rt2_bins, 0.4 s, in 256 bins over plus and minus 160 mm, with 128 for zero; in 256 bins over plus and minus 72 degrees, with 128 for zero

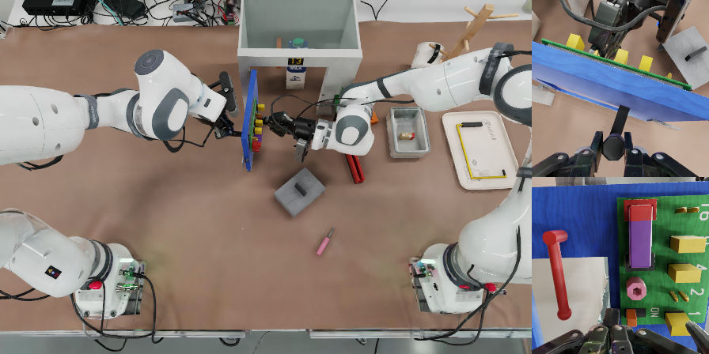R 448 45 155, 27 96 -1, -1 1 100, 0. L 380 139 211, 9 -36 -93, -97 -24 0, 23. Camera -89 21 1043, 35 1 -94, 0 -100 -1

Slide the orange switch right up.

0 129 128 135 128 128 128 254 128 128 128 128 128 128 255
